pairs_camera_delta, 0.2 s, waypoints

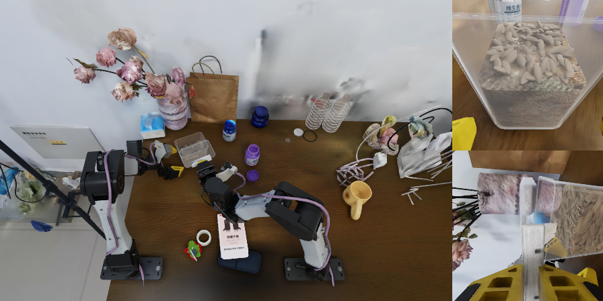R -89 49 957, -38 -70 61, 11 62 78, 9. L -205 40 1087, 87 -10 49, 40 73 -55, 94. Camera 977, 3 -54 -84

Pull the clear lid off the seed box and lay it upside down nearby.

R: position x=+13 y=+22 z=-30 rotation rx=-0.7 ry=-1.8 rz=+5.8 grip=-9 | L: position x=-18 y=-25 z=-48 rotation rx=+5.8 ry=+4.4 rz=+0.9 grip=+1
